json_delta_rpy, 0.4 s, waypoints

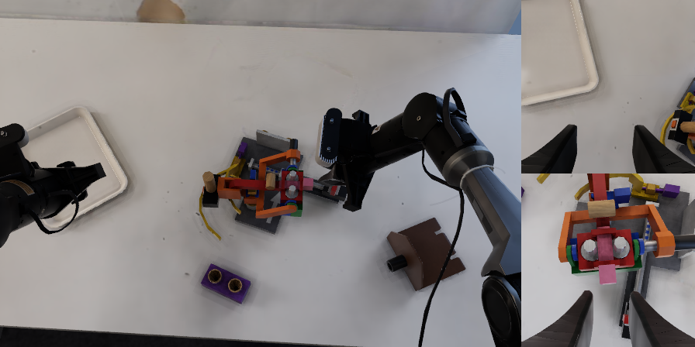R 342 -93 163, 5 51 -86, 99 -11 -1, 24. L 263 292 250, 55 -2 -83, 33 -91 24, 39. Camera -1 -14 873, 43 4 -90, 6 -100 -2

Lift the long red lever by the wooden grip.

{"right": {"position": {"x": -25.1, "y": -82.4, "z": 38.1}, "rotation": {"roll": -5.3, "pitch": 0.0, "yaw": -26.3}, "grip": 0.23}, "left": {"position": {"x": 40.6, "y": -71.5, "z": -13.7}, "rotation": {"roll": -21.1, "pitch": 12.1, "yaw": 13.1}, "grip": 0.41}}
